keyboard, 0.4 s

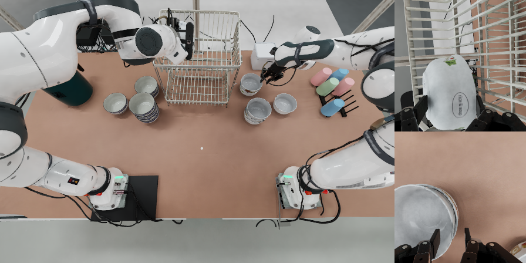R 425 821 657, -20 98 2, 97 20 -15, 40. L -96 509 657, 11 59 80, -10 80 -59, 73. Camera 936, -1 93 36, 100 2 0

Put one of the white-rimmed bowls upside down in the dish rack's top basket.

R> a1 f11 L> f7 x40
